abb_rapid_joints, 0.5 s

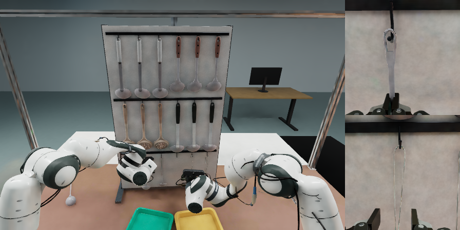R joints 30 29 15 -113 -123 119 144, 637 -114 222, 98 -4 -17, -4 -100 -1, 42. L joints -27 20 -7 -115 103 145 -124, 647 192 224, 85 7 -52, 8 -100 -1, 6. Camera -394 -2 1057, 92 1 -38, 2 -100 0
T_ROB_R: MoveAbsJ [30.5,28.8,15.2,-113.3,-123.1,119.1,144.3], vmax, fine, tool0;
T_ROB_R: g_MoveTo 42.2;
T_ROB_L: MoveAbsJ [-27.0,19.6,-7.4,-115.0,102.7,145.3,-124.2], vmax, fine, tool0;
T_ROB_L: g_MoveTo 6.0;

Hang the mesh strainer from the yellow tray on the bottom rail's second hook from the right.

T_ROB_R: MoveAbsJ [32.0,26.6,16.1,-116.7,-121.1,115.9,144.8], vmax, fine, tool0;
T_ROB_R: g_MoveTo 43.1;
T_ROB_L: MoveAbsJ [-27.2,20.0,-7.1,-114.8,105.9,145.3,-126.8], vmax, fine, tool0;
T_ROB_L: g_MoveTo 0.0;
